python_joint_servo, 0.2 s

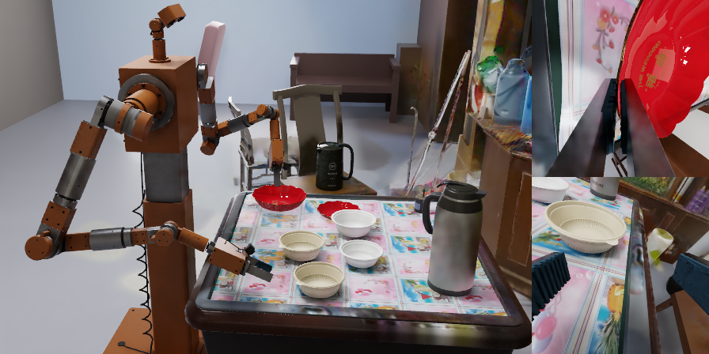R joints 68 -70 -85 -118 12 30 -8, 376 -391 86, 92 0 -40, 12 -95 28, 88. L joints -86 -58 97 -129 -61 93 -45, 341 343 68, 9 -54 -83, 15 -82 55, 3. Camera 518 -1777 871, -10 93 -34, 99 10 0
right.servo_j([1.188, -1.223, -1.476, -2.063, 0.205, 0.521, -0.137])
right.gripper.move(0.088)
left.servo_j([-1.506, -1.006, 1.699, -2.249, -1.064, 1.623, -0.777])
left.gripper.move(0.003)

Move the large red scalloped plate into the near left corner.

right.servo_j([1.188, -1.221, -1.477, -2.057, 0.206, 0.516, -0.137])
left.servo_j([-1.477, -1.033, 1.733, -2.306, -1.018, 1.628, -0.816])
left.gripper.move(0.000)
